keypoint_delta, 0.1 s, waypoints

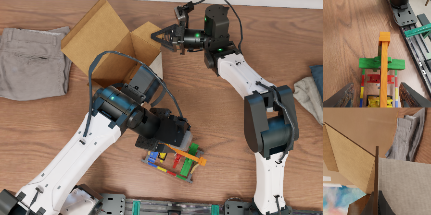R -21 713 437, -99 11 12, 13 98 16, 3. L 31 689 123, 63 74 -25, -36 -1 -93, 45. Camera 921, 0 96 30, 100 0 0

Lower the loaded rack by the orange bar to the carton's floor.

R500500500500504501499495500 L503499498500493487508493493
